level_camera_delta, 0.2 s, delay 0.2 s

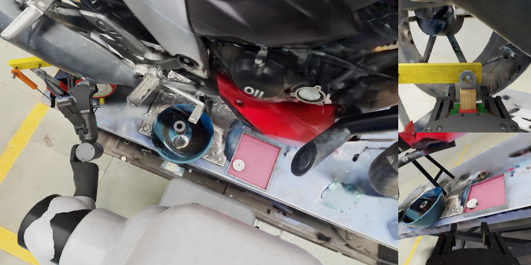R 153 778 -57, 5 17 98, 85 50 -13, 38. L -388 701 428, -15 -25 96, 99 1 15, 40. Camera 904, 0 95 30, 100 0 0

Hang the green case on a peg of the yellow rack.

R500500500500500500501 L507515451499500500501
